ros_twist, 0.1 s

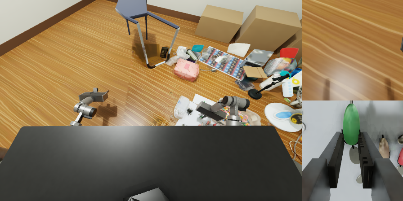R 395 -402 64, 5 -3 -100, -53 -85 0, 13. L 601 392 116, 76 0 -65, -1 -100 -1, 92. Base. Camera 144 -1 833, 46 -1 -89, 0 -100 1

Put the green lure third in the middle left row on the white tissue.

right_twist: {linear: {x: 0.278, y: -0.033, z: -0.006}, angular: {x: 0.00, y: -0.03, z: 0.14}}
right_gripper: {position: 0.008}
left_twist: {linear: {x: 0.000, y: 0.000, z: 0.000}, angular: {x: 0.00, y: 0.00, z: 0.00}}
left_gripper: {position: 0.092}
cmd_vel: {linear: {x: 0.000, y: 0.000}, angular: {z: 0.00}}
